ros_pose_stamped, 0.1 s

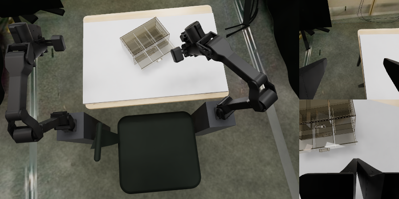R 293 -212 189, 50 22 -84, 37 -93 -3, 0. L 347 399 266, 75 -1 -66, -2 -100 -1, 86. Camera -163 -15 1014, 26 -1 -97, -8 -100 -1
right_pose: {position: {x: 0.2929, y: -0.2125, z: 0.1892}, orientation: {x: -0.943, y: -0.175, z: -0.275, w: 0.068}}
right_gripper: {position: 0.0000}
left_pose: {position: {x: 0.3468, y: 0.3993, z: 0.2660}, orientation: {x: -0.912, y: 0.010, z: -0.410, w: 0.000}}
left_gripper: {position: 0.0858}

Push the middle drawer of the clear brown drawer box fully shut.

right_pose: {position: {x: 0.2880, y: -0.2013, z: 0.1814}, orientation: {x: -0.943, y: -0.188, z: -0.265, w: 0.066}}
left_pose: {position: {x: 0.3467, y: 0.3995, z: 0.2663}, orientation: {x: -0.912, y: 0.010, z: -0.411, w: 0.000}}
left_gripper: {position: 0.0860}
